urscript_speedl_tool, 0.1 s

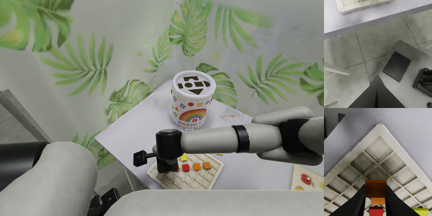R 17 581 254, 2 100 -1, -10 1 99, 24. L -130 594 119, 60 71 37, 53 0 -85, 0. Base. Camera 619, 0 72 69, 100 0 0

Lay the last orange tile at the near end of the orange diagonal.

speedl(in_tool([-0.001, 0.003, 0.029, -0.02, 0.02, 0.00]), a=5) # right
rq_move(197) # right
speedl(in_tool([0.000, 0.000, 0.000, 0.00, 0.00, 0.00]), a=5) # left
rq_move(255) # left
set_base([0.000, 0.000, 0.00])
